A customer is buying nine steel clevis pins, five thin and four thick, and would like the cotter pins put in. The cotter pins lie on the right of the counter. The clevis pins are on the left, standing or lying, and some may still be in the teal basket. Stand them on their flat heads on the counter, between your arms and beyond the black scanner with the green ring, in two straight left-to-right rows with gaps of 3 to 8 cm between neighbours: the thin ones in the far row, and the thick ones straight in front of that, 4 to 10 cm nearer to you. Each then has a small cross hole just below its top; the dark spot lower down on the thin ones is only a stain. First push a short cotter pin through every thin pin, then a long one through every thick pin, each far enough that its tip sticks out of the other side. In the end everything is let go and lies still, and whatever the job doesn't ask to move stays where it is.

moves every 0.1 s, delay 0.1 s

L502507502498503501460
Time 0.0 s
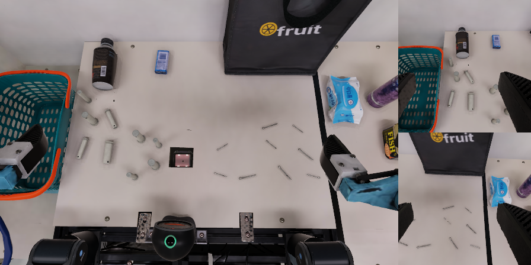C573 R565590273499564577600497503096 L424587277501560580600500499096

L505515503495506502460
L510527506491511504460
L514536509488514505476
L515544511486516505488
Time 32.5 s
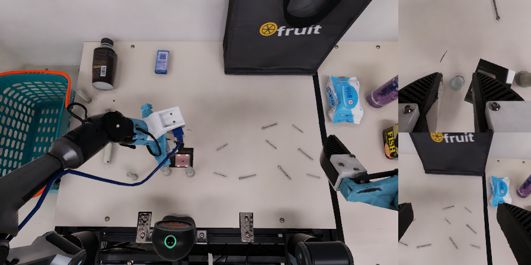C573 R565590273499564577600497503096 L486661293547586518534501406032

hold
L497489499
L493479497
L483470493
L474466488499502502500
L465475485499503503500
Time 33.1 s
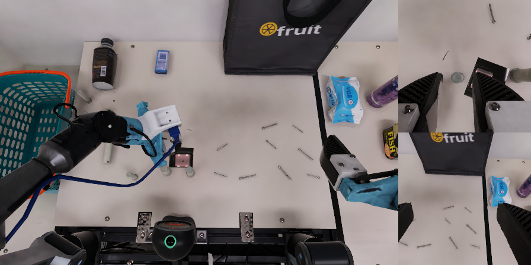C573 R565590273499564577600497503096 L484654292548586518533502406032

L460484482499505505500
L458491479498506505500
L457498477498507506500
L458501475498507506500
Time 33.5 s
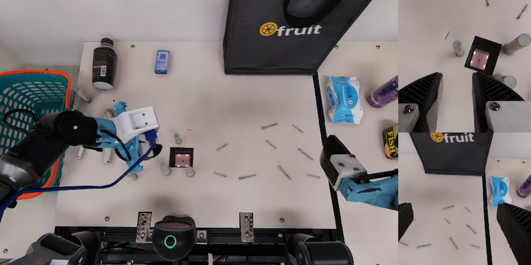C573 R565590273499564577600497503096 L472648288545588517530503405032

L458503474498507506500
L471503481499506505500
L472506480498506505500
L469508478498506505500
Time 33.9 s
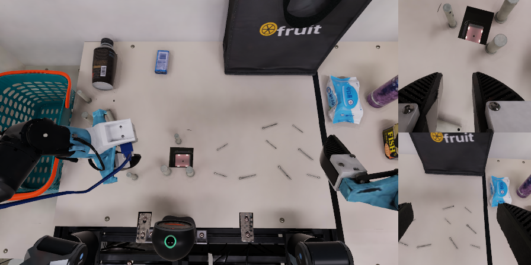C573 R565590273499564577600497503096 L460647281542590514524504403032

L466509475498505505500
L468512473497506505500
L472513475497505504500
L477513477496505504500
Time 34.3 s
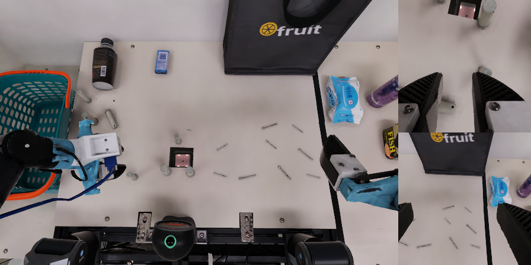C573 R565590273499564577600497503096 L450650275538592512519505402032

L485509484497503503500
L488508486497503502500
L489508486497502501500
L490509486497502501500
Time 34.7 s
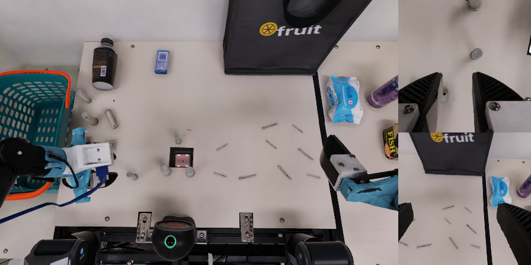C573 R565590273499564577600497503096 L445652271536593510517504401032

L491508486497502501500
L493506488497502501500
L493506489497502501500
L493506489497502501500
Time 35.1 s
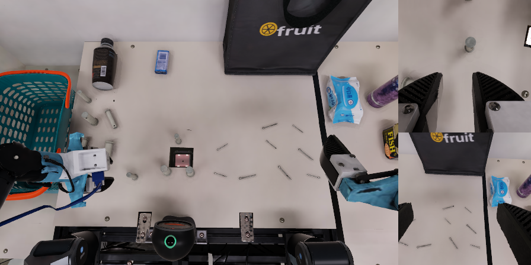C573 R565590273499564577600497503096 L443654268535593508516503401032

L493506489497502501500
L494506489497502501500
L496504491497501501500
L498503492497501501500
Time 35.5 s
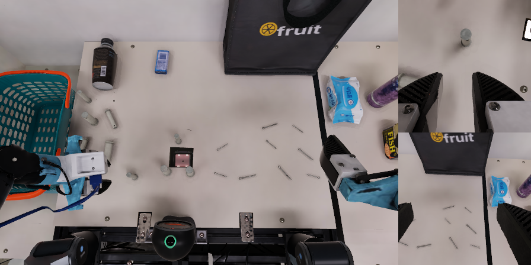C573 R565590273499564577600497503096 L441655267534594507514503401032

L499502494
L499502494
L499502494
L500502494
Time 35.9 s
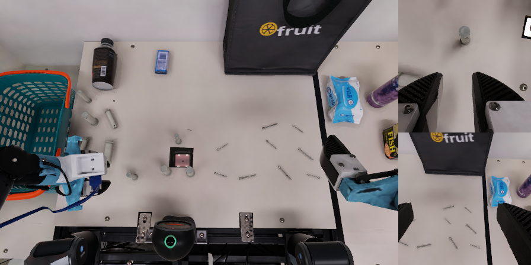C573 R565590273499564577600497503096 L440656266533594507514503401032

L500502495
L500501496
hold
hold
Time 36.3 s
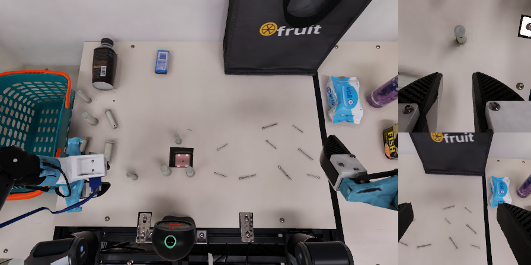C573 R565590273499564577600497503096 L440656265533594505513501401032

hold
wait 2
L508503502
L516507503
L522510505
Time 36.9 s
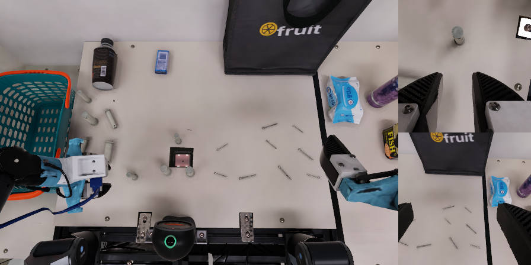C573 R565590273499564577600497503096 L442656264533594504513500401032

L524511507
L522510508
L520508507
L517507507501498498500
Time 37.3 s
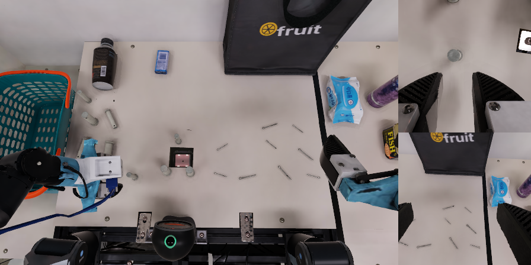C573 R565590273499564577600497503096 L448659265532595504512500401032

L514506506
L512505506
L510504506
L510504505
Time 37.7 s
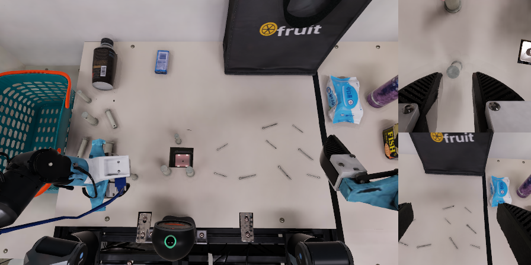C573 R565590273499564577600497503096 L452661265533594504512500401032

L510505505
L511505505
L508504505
L505502505
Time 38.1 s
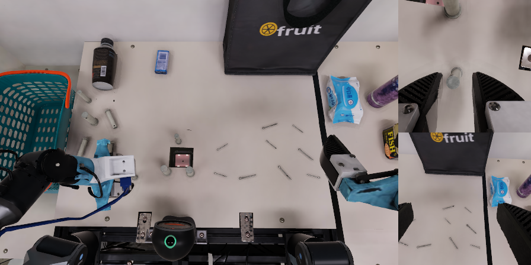C573 R565590273499564577600497503096 L454662265533594504512500401032

L503502504
L503502504
L503502504
L503501504
L503501503
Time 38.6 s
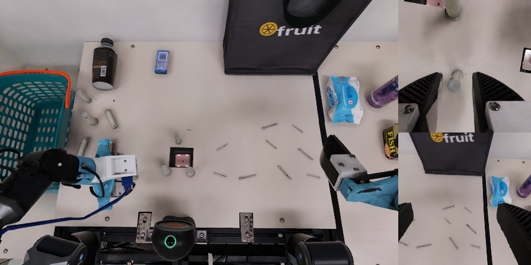C573 R565590273499564577600497503096 L455662266533594504513500401032

L502500502
hold
hold
hold
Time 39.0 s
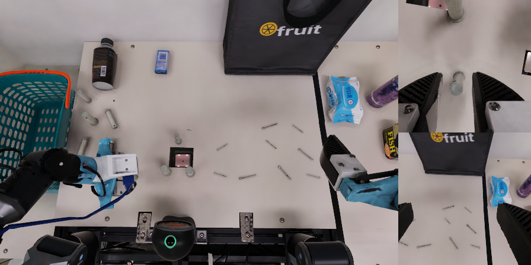C573 R565590273499564577600497503096 L455662266534594505513500401032

L500500500500500500468
L500500501500500500468
L500500501500500500481
L500500501500501500488
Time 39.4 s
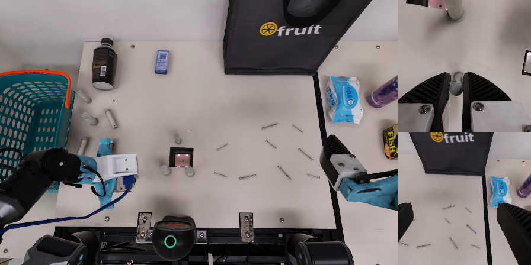C573 R565590273499564577600497503096 L456662266534594505513500401013

L500500501500501500488
L500500500500500500488
L499489500
L499478500
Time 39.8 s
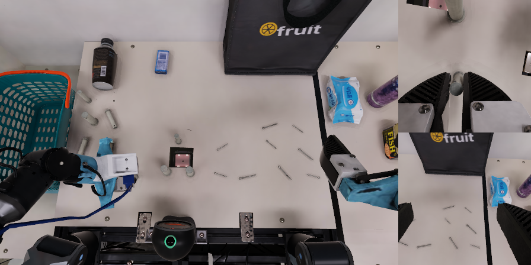C573 R565590273499564577600497503096 L456662267534594505514500401013

L507469506500499500490
L514464510499498500490
L523470516499496501490
L528478520498494501490
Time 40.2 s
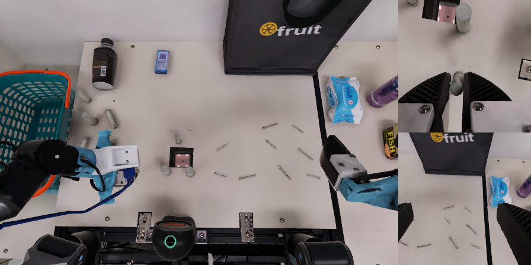C573 R565590273499564577600497503096 L459653270534594505515500401013

L529486520497494501490
L531490520497493501490
L534492519498493501490
L535493519499492501490
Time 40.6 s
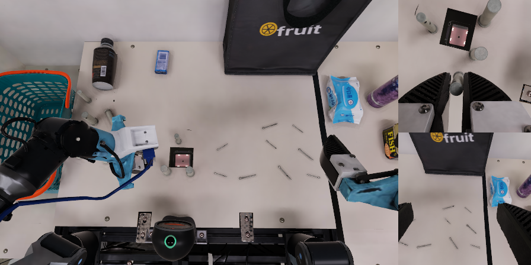C573 R565590273499564577600497503096 L470649277534594505522497403013

L537495518499491500490
L538496519500491500490
L539496520501490499490
L539497522503490499490
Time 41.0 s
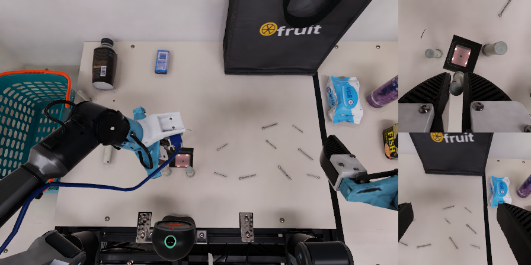C573 R565590273499564577600497503096 L482649282532595504531494405013

L539499524504490499490
L535499522505492499490
L530504521505493499490
L525507519506495499490
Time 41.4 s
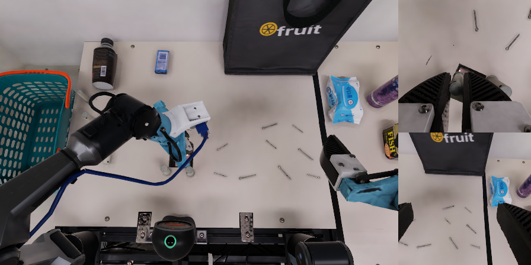C573 R565590273499564577600497503096 L495651288531595509540495408013

L521508518506496499490
L513503513505497499490
L508503510504499499490
L505504508504499499490
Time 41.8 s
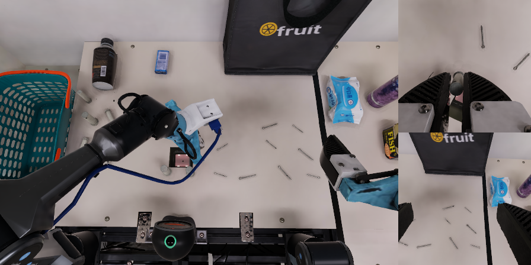C573 R565590273499564577600497503096 L500655292530594513544498410013

L504506507504500499490
L503506506503500499490
L502505504
L501504503
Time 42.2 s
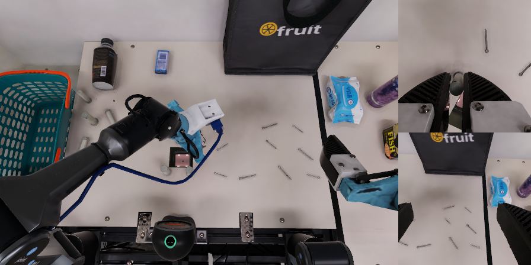C573 R565590273499564577600497503096 L501658293531594514544499410013

L501504503
L501504503
L501503502
L501500502
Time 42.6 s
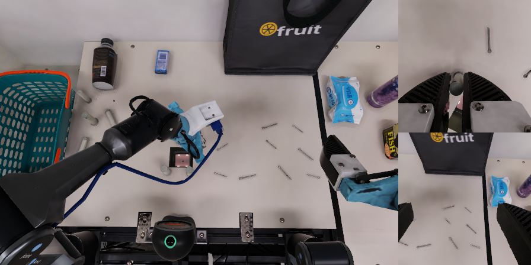C573 R565590273499564577600497503096 L501661294530594514545499411013

L502498502
L502496502
L502496502
L502496502
L502496502
L501496501
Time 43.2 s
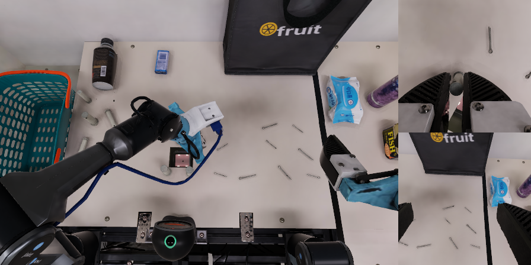C573 R565590273499564577600497503096 L501662294530594515545500411013

L501496501
L500497500
L500497500
L500497500
L501497500
L501498500
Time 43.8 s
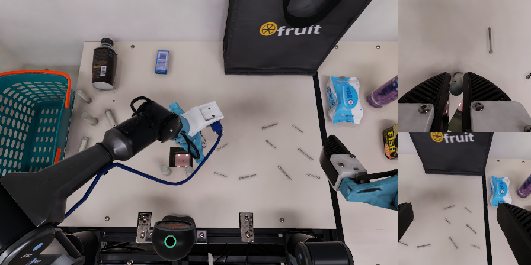C573 R565590273499564577600497503096 L501662294531594515544500410013

hold
hold
hold
L500499501500500500521
L500499500500500500521
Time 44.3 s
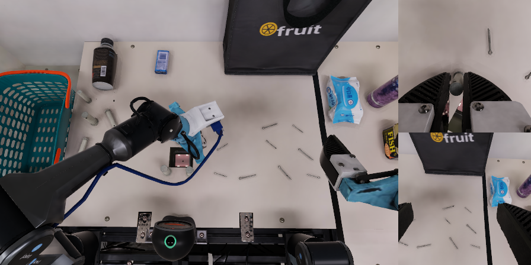C573 R565590273499564577600497503096 L502661294531594516544500410015

L500499500500500500516
hold
hold
hold
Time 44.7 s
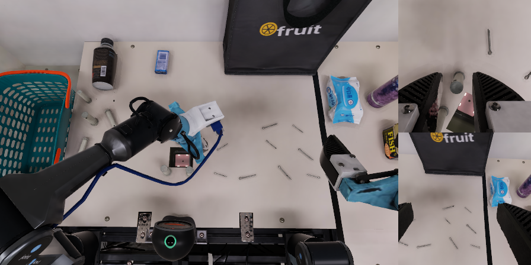C573 R565590273499564577600497503096 L502661294531594516544500410033

hold
L497489499
L494478497
L486469496502503502500
L478467496504505505500
L469476499508510510500
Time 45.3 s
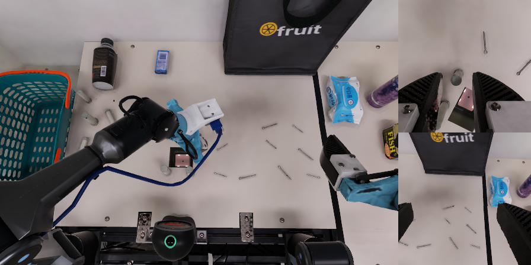C573 R565590273499564577600497503096 L501654293532593517543502410033

L463485501511513513500
L459494504512515516500
L457501505511515517500
L458505506511516518500
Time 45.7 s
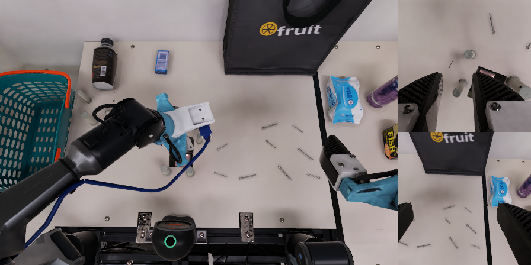C573 R565590273499564577600497503096 L492647293525594525528517406033

L458507506510516519500
L460507507510516519500
L461507509510516519500
L461508510509516519500
